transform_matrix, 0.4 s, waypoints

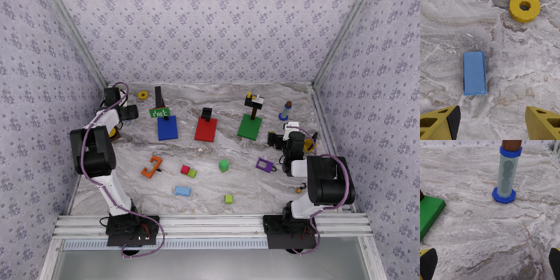R 379 -331 71, 89 -9 -44, -8 -100 4, 93. L 490 389 86, 61 10 -79, 17 -99 1, 54. Camera -169 -1 957, 50 0 -86, 0 -100 -1
right matrix: 0.446 -0.084 0.891 0.379 -0.006 -0.996 -0.091 -0.331 0.895 0.035 -0.445 0.071; gripper: 0.093
left matrix: 0.774 0.166 0.611 0.490 0.136 -0.986 0.097 0.389 0.619 0.008 -0.786 0.086; gripper: 0.054

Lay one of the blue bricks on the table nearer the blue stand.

left matrix: 0.849 0.195 0.491 0.488 0.168 -0.981 0.098 0.401 0.500 -0.001 -0.866 0.077; gripper: 0.053
